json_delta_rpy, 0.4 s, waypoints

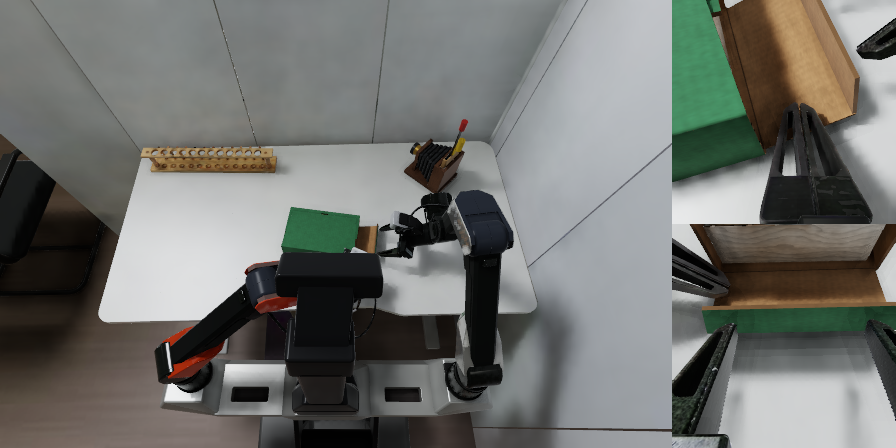R 342 -145 50, 10 81 -57, 99 -13 0, 70. L 289 -89 27, 81 -36 -46, -40 -92 -1, 0. Camera -114 -35 986, 48 2 -88, 2 -100 -1

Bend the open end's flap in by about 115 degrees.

{"right": {"position": {"x": 0.9, "y": 11.5, "z": 5.0}, "rotation": {"roll": 0.1, "pitch": 0.1, "yaw": 0.1}, "grip": 0.74}, "left": {"position": {"x": 0.9, "y": -0.5, "z": 2.2}}}
